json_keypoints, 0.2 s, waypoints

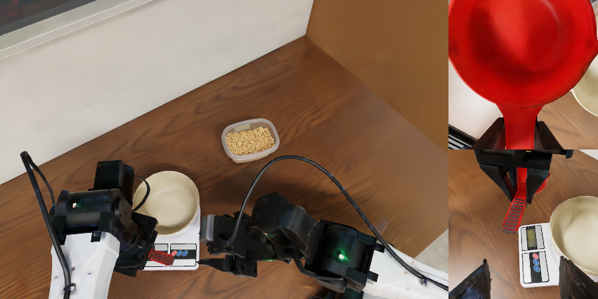R 246 -33 234, 49 71 -51, 82 -57 0, 46. L 317 74 186, -6 -2 -100, 65 -76 -2, 18. Camera 146 -7 792, 40 -27 -88, -55 -84 0
{"right": {"points": [187.5, -117.3, 295.6, 219.1, -13.6, 234.3, 273.5, -51.4, 234.1]}, "left": {"points": [323.9, 76.5, 306.1, 329.3, 59.6, 185.9, 304.7, 88.1, 186.7]}}

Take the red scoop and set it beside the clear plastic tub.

{"right": {"points": [187.5, -116.3, 292.6, 220.8, -13.5, 231.2, 273.9, -51.4, 231.0]}, "left": {"points": [310.3, 66.1, 317.8, 315.5, 56.1, 198.0, 300.6, 69.5, 197.9]}}
